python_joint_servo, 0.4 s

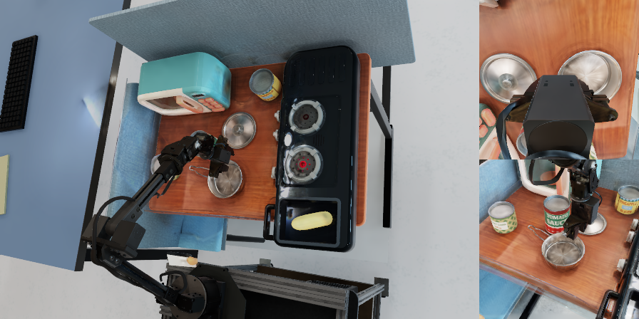R joints -4 22 17 3 50 93, 324 -18 51, 0 0 -100, -99 15 0, 29. Camera 160 -499 892, 17 46 -87, 11 -89 -45
arm.servo_j([-0.067, 0.388, 0.295, 0.052, 0.877, 1.619])
arm.gripper.move(0.029)

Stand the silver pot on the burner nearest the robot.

arm.servo_j([-0.049, 0.400, 0.288, 0.048, 0.889, 1.635])
arm.gripper.move(0.027)
